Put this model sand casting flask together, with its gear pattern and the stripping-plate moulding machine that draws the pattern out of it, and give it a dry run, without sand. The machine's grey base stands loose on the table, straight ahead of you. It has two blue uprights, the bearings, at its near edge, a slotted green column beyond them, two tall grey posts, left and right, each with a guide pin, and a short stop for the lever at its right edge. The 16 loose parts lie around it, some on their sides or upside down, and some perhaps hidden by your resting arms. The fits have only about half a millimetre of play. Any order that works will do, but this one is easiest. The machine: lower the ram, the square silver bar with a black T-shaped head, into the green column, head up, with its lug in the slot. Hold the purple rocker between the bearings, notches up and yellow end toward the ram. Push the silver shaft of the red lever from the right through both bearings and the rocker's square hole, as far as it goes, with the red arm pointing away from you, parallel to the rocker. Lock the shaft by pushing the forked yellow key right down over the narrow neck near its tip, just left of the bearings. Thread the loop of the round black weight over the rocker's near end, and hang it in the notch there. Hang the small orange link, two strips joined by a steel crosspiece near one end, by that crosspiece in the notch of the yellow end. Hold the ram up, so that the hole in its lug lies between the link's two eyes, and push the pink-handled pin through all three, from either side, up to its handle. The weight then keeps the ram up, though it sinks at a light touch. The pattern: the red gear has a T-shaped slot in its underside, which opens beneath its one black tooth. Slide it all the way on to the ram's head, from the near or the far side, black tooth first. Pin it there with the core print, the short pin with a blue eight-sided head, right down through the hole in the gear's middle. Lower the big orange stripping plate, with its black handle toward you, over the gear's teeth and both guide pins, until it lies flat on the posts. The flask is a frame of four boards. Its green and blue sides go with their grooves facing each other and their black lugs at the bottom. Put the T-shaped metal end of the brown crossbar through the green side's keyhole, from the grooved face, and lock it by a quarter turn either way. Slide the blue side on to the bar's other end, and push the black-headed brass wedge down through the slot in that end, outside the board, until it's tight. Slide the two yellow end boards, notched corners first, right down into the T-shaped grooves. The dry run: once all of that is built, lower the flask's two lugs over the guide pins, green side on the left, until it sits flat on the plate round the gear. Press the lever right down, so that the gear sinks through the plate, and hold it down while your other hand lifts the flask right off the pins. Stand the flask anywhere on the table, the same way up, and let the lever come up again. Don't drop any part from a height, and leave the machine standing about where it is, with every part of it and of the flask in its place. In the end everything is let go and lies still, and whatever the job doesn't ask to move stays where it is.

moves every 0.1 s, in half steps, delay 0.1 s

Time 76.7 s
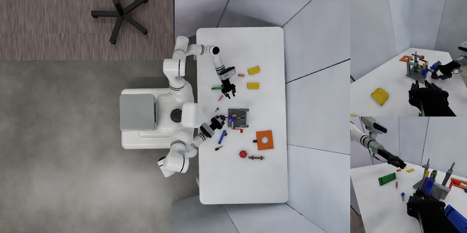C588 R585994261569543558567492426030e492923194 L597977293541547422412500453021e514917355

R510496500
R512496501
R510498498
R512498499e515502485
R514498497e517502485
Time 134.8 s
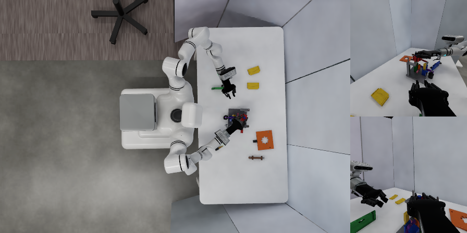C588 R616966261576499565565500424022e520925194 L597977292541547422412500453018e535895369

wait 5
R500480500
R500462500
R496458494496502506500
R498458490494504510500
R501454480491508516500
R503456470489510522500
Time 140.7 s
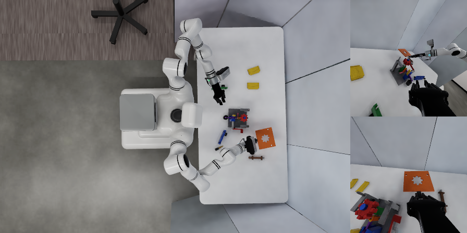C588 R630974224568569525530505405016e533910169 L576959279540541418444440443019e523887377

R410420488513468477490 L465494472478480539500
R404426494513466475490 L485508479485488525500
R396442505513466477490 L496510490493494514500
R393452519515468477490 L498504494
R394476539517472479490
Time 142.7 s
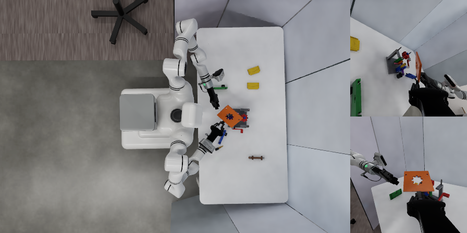C588 R580970253561521576577509436016e503914165 L572959275540540417464424446019e519890377

hold
hold
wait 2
L514498493
L529496487500502500500
L539494482
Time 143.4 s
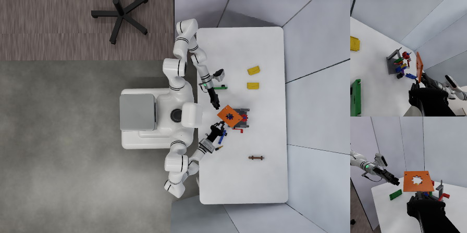C588 R581969253561521576577509436016e503914165 L574959273539540417465423446019e520890376

L535496482
L529496483
L516496491
L512500491500502500500
L511502488
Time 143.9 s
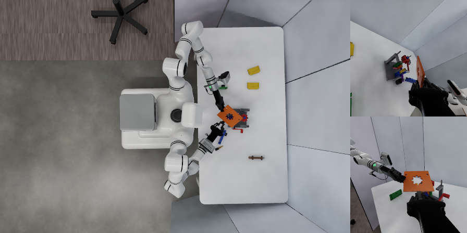C588 R580969253561521576577509436016e503914165 L580959270539540417464423446019e526891374

L509502486
L507504488
L507504488
L507504488
L509504488
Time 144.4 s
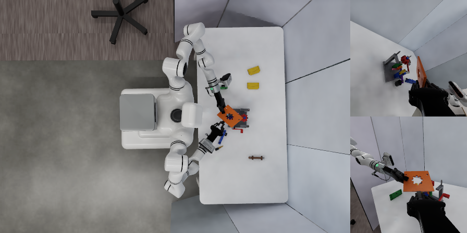C588 R580969253561521576577509436016e503914165 L582960267538540417464423447019e529893373

L506502492
L502500496
hold
hold
hold
L502498500500500498481
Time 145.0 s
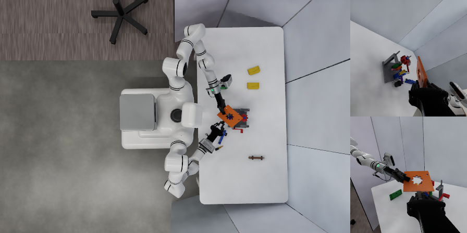C588 R581969253561521576577509436016e503914165 L582960266538540417464423447019e529894372

L502498500500500498481
L500500500500500500491
L500502502500500500493
L500502502500500500493
L500502502500500500493
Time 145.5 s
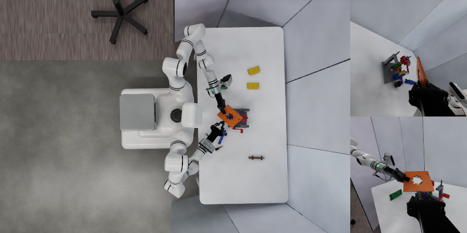C588 R581969253561521576577509436016e503914165 L583960266539539417464423447008e529894372

hold
hold
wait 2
R500500500500500502514
R500500500500500502508
R500502500500500500505
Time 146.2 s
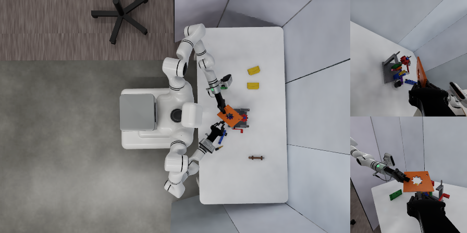C588 R581969253561521576577509436021e503913164 L583960267539540417464423447008e529894372

L498494496
L498494496
L500496498
R502480500 L502486496504506496493
R502462500 L502474492510512492493
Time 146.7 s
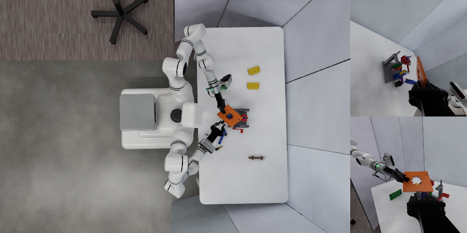C588 R581968253561521577577509437024e501912164 L583959267538540417462424446008e531892372

R500458490498502504500 L500478494519520487493
R501462486496506506500 L500488500525526481493
R483500479489516514500 L502502498521522485493
R463542474485524523500 L504512492514516491493
R469552481487522523500 L502512494506506496493
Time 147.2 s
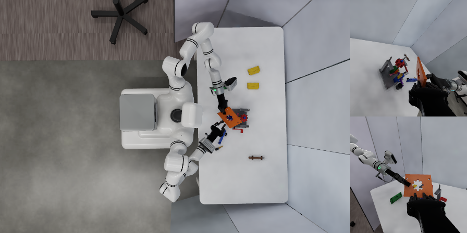C588 R579962251564528571572511431024e495909161 L583957265529549418445438444008e540883372

R486542493493518516500 L502504496
R498522498498510506500
R500508500
hold
hold
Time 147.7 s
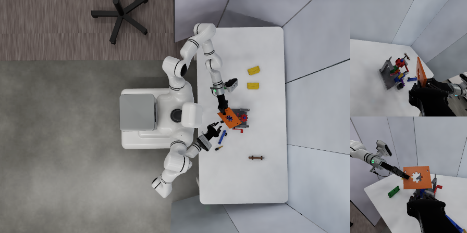C588 R575969250568537563563514424024e486910167 L583958265528550418444439444008e541883371

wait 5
R508504506
R515508513498498500500
R515508513
R512506511
R510506508
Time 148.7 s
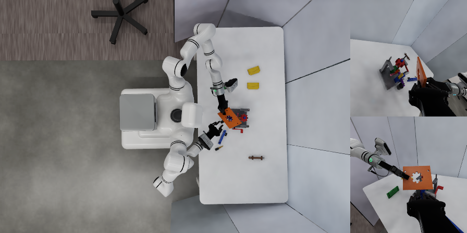C588 R578970252568538563564513424024e488912168 L583958265528550418444439444008e541883371

R510506508
R508506508
R508504508
R510504508
R508506506
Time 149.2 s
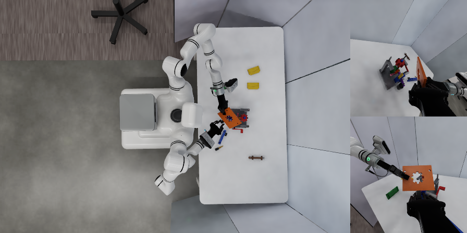C588 R580971254568537563564513424024e490913170 L583958265528550418444439444008e541883371

R504504504
hold
hold
hold
R500500500498500500484
